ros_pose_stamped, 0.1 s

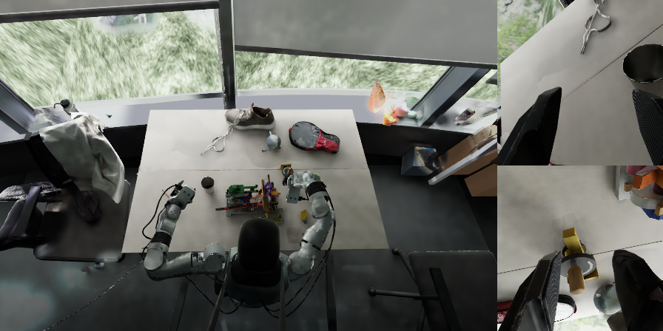R 380 -135 99, 29 13 -95, 3 99 14, 38. L 304 299 155, 89 -15 -42, -36 -80 -47, 53. Camera -92 37 1154, 46 1 -89, 7 -100 2
right_pose: {position: {x: 0.3798, y: -0.1353, z: 0.0985}, orientation: {x: 0.023, y: 0.987, z: 0.069, w: 0.146}}
right_gripper: {position: 0.0376}
left_pose: {position: {x: 0.3035, y: 0.2985, z: 0.1553}, orientation: {x: -0.791, y: 0.295, z: -0.527, w: 0.104}}
left_gripper: {position: 0.0529}

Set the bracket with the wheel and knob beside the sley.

right_pose: {position: {x: 0.3916, y: -0.1413, z: 0.0792}, orientation: {x: -0.050, y: 0.978, z: 0.041, w: 0.196}}
right_gripper: {position: 0.0380}
left_pose: {position: {x: 0.3037, y: 0.2984, z: 0.1555}, orientation: {x: -0.791, y: 0.295, z: -0.527, w: 0.104}}
left_gripper: {position: 0.0539}
